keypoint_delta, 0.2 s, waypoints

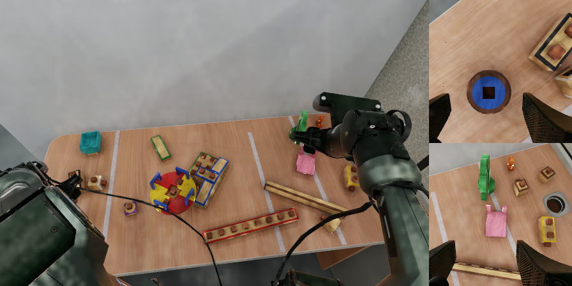R 251 456 331, 13 85 51, 97 0 -24, 59. L -383 594 226, -22 97 13, 50 0 87, 72. Camera 657, 0 80 60, 100 0 0

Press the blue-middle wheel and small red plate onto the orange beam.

R501502500496500501504500498 L500500500502500504498500496
